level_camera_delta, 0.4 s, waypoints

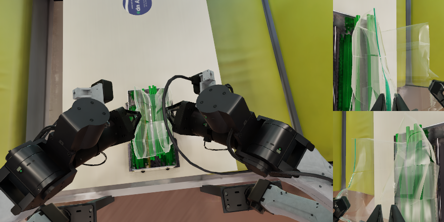R 33 525 152, -64 65 41, 74 67 7, 8. L -49 527 140, 53 66 53, 73 -67 9, 8. Camera 826, 5 96 28, 100 -5 0

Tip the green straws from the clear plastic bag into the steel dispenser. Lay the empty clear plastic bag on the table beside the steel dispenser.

R489532493501501500492 L494527494501501499492
